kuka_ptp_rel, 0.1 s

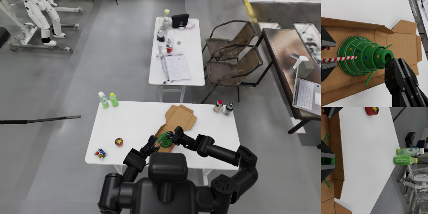R joints -55 -51 90 -107 -62 10 -8, 462 -26 147, 52 70 -49, 80 -59 0, 11. L joints 9 13 -23 -131 -5 71 -17, 386 58 98, 57 -42 -71, -59 -81 1, 26. Camera -103 28 1376, 55 1 -84, 3 -100 1

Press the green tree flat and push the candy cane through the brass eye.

R: PTP_REL {A1 1.04, A2 0.90, A3 0.42, A4 2.04, A5 1.00, A6 -1.48, A7 0.49}
R: GRIP(10.5)
L: PTP_REL {A1 0.15, A2 -0.06, A3 0.01, A4 0.02, A5 -0.11, A6 -0.14, A7 -0.03}
L: GRIP(15.2)
